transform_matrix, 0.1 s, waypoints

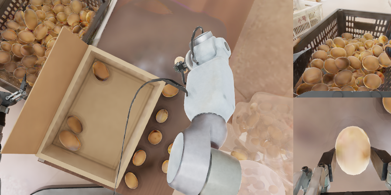R 583 -407 56, 5 2 -100, -51 86 -1, 48. L 543 207 103, 95 -16 -27, -16 -99 0, 101. Camera 437 -155 1000, 2 -12 -99, 0 -99 12
right matrix: -0.861 -0.506 0.053 0.583 -0.506 0.862 0.023 -0.407 -0.057 -0.007 -0.998 0.056; gripper: 0.048
left matrix: 0.271 -0.164 0.949 0.543 -0.041 -0.986 -0.159 0.207 0.962 0.004 -0.274 0.103; gripper: 0.101

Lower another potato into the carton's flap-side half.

right matrix: -0.860 -0.508 0.058 0.583 -0.507 0.861 0.021 -0.408 -0.061 -0.012 -0.998 0.067; gripper: 0.035
